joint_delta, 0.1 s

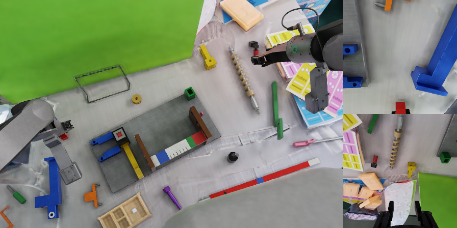R joints 110 79 -129 -120 -63 -34 37, 422 -284 245, 50 8 -86, -16 99 0, 38. L joints -71 44 112 -73 47 -26 -38, 467 289 37, 22 6 -97, -17 99 2, 18. Camera 117 64 928, 32 -11 -94, -32 -95 0

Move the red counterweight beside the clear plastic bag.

R500500500500500500500501 L506494501512504504508482
